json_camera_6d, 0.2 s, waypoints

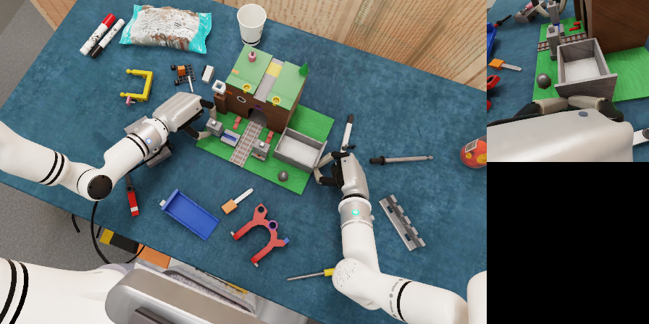R 170 14 760, -77 -17 61, 50 -75 43, 0, tips -4 84 121, -1 110 126, -9 86 77, -27 86 72, -46 90 69. L -79 -86 794, 63 38 67, 36 -91 18, 21, tips -2 73 133, 0 119 140, 10 86 85, 28 87 81, 46 93 78. Camera 767, 0 -30 -95
{"right": {"position": [0.170, 0.014, 0.760], "rotation": [-0.383, -0.643, -0.663, 0.503, -0.747, 0.434], "gripper": 0.000, "thumb": [-0.004, 0.084, 0.121], "index": [-0.001, 0.110, 0.126], "middle": [-0.009, 0.086, 0.077], "ring": [-0.027, 0.086, 0.072], "little": [-0.046, 0.090, 0.069]}, "left": {"position": [-0.079, -0.086, 0.794], "rotation": [-0.686, -0.130, 0.716, 0.363, -0.914, 0.181], "gripper": 0.021, "thumb": [-0.002, 0.073, 0.133], "index": [0.000, 0.119, 0.140], "middle": [0.010, 0.086, 0.085], "ring": [0.028, 0.087, 0.081], "little": [0.046, 0.093, 0.078]}}

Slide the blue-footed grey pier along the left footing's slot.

{"right": {"position": [0.170, 0.014, 0.760], "rotation": [-0.383, -0.643, -0.664, 0.501, -0.748, 0.435], "gripper": 0.000, "thumb": [-0.004, 0.084, 0.121], "index": [-0.001, 0.110, 0.126], "middle": [-0.009, 0.086, 0.077], "ring": [-0.027, 0.086, 0.072], "little": [-0.046, 0.090, 0.069]}, "left": {"position": [-0.074, -0.084, 0.794], "rotation": [-0.688, -0.131, 0.714, 0.363, -0.914, 0.182], "gripper": 0.000, "thumb": [-0.002, 0.073, 0.134], "index": [0.000, 0.119, 0.140], "middle": [0.010, 0.086, 0.085], "ring": [0.028, 0.087, 0.081], "little": [0.046, 0.093, 0.078]}}
